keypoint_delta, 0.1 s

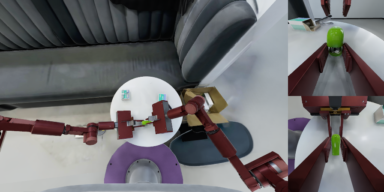R 27 746 128, -58 81 -5, -9 -1 100, 19. L -11 803 124, 92 38 12, 12 1 -99, 26. Base. Head 0 69. Camera 824, 0 93 36, 100 0 0

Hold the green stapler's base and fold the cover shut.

R489501499520512478514511524 L506492500488519525494519475 B500500500
